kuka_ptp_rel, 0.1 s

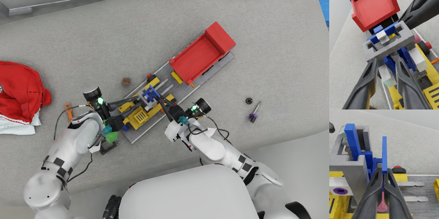R joints -19 -14 40 0 17 -14 13, 313 -14 118, 86 45 -26, 47 -88 1, 4. L joints -63 39 -86 21 -25 -20 -30, 313 54 135, 27 -92 -28, -90 -14 -41, 18. Camera 204 9 1023, 9 -3 -100, -22 -97 1

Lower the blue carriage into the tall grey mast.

R: PTP_REL {A1 -0.01, A2 0.12, A3 0.03, A4 0.51, A5 0.03, A6 0.10, A7 -0.43}
R: GRIP(0.0)
L: GRIP(17.3)
